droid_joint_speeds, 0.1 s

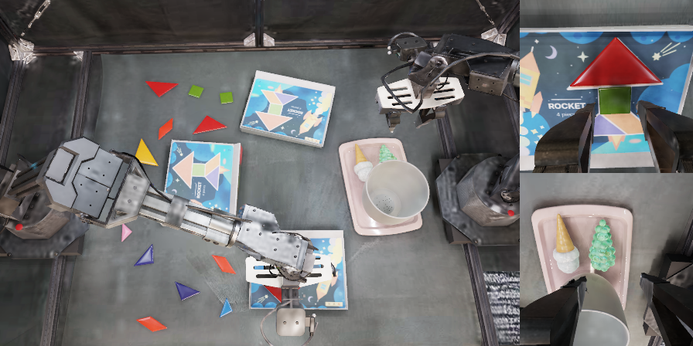R joints -34 -21 40 0 71 50, 127 -281 143, -2 -2 -100, 9 -100 2, 45. L joints -16 41 -22 0 73 72, -147 -30 42, 0 3 -100, 0 100 3, 36. Camera -279 25 918, 37 -1 -93, -3 -100 0

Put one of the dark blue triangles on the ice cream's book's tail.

[0.00, 0.00, 0.00, 0.00, 0.00, 0.00, 0.27, -0.06, -0.35, 0.35, -0.01, -0.04, -0.68, 0.43]
